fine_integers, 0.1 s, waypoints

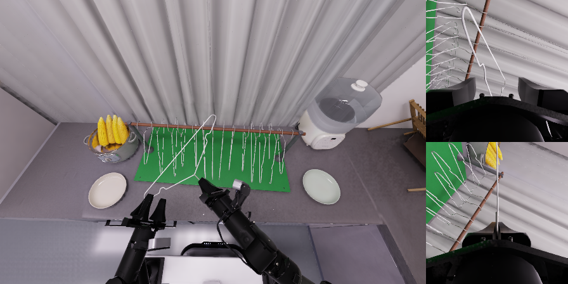R 286 23 408, 76 62 -20, -11 43 90, 2. L 243 180 356, 97 -22 6, 2 34 94, 60. Camera 150 -9 865, 53 0 -85, 0 -100 0
28644,2282,40772,4618,19252,12798,223,24291,18017,35641,10385,11684,7959,5965

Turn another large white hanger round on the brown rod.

28829,2091,40538,-2375,18225,7467,0,24187,17834,35628,10407,11488,8121,6036
